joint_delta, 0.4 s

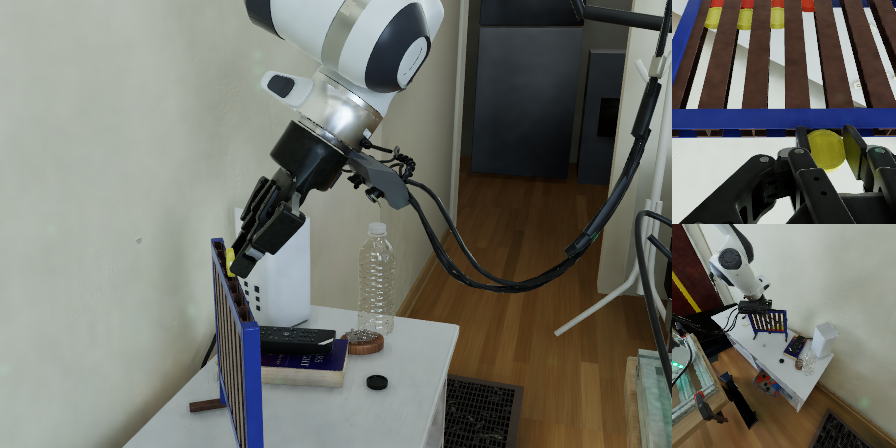R joints 2 5 -16 -144 81 153 -123, 506 -76 264, 47 34 -82, -59 80 -1, 31. Camera 164 537 524, 33 -89 -30, -94 -35 0

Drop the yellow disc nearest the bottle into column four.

R500504500502500500500469
